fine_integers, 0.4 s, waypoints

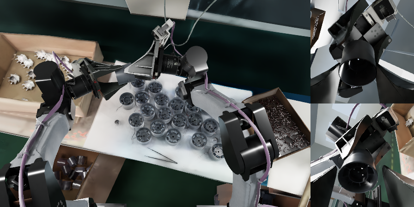R 399 106 262, 7 99 14, 40 10 -91, 74. L 384 134 258, 55 -83 -11, 42 16 89, 53. Camera 49 25 814, 41 1 -91, 2 -100 0
39917,10629,26156,-14234,-2361,-3883,7395,38439,13369,25846,14598,8383,1015,5282

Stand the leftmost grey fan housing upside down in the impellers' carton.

40114,8420,26747,-14906,-3677,-4276,7420,39486,20002,25735,15284,8392,2428,3603
